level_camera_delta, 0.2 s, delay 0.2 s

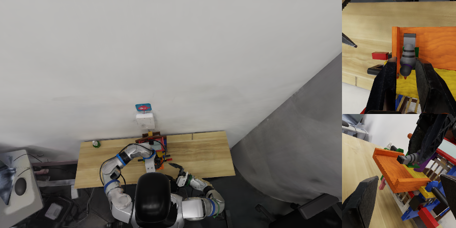R 4 1053 155, -92 -5 39, 36 -49 79, 64. L -56 1034 193, 36 92 -15, -93 35 -8, 17. Camera 1205, 2 90 43, 100 -2 0

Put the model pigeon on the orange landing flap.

R500500500500500500501 L502508497500505503495
